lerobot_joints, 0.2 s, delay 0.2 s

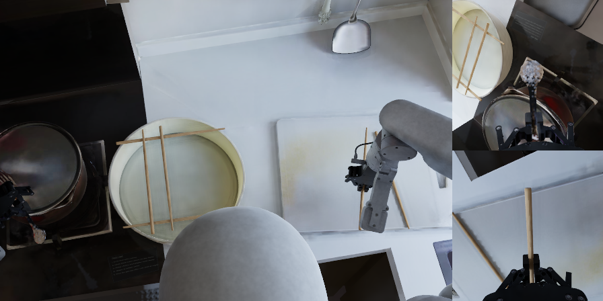R joints 104 70 -123 -109 -14 -32 65, 341 -313 83, -1 2 -100, 31 95 2, 5. L joints -131 84 134 -92 -17 -57 -72, 352 363 209, 8 -47 -88, -48 76 -45, 7. Camera -37 40 1196, 41 -6 -91, -15 -99 0
{"right_j1.pos": 103.5, "right_j2.pos": 70.5, "right_j3.pos": -122.9, "right_j4.pos": -108.7, "right_j5.pos": -14.4, "right_j6.pos": -32.2, "right_j7.pos": 64.8, "right_grip.pos": 8, "left_j1.pos": -131.3, "left_j2.pos": 84.1, "left_j3.pos": 134.3, "left_j4.pos": -92.4, "left_j5.pos": -16.6, "left_j6.pos": -56.9, "left_j7.pos": -71.6, "left_grip.pos": 10}

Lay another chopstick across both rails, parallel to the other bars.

{"right_j1.pos": 104.5, "right_j2.pos": 62.8, "right_j3.pos": -120.4, "right_j4.pos": -110.4, "right_j5.pos": -8.7, "right_j6.pos": -27.8, "right_j7.pos": 66.5, "right_grip.pos": 0, "left_j1.pos": -131.3, "left_j2.pos": 84.1, "left_j3.pos": 134.3, "left_j4.pos": -92.4, "left_j5.pos": -16.6, "left_j6.pos": -56.9, "left_j7.pos": -71.6, "left_grip.pos": 0}
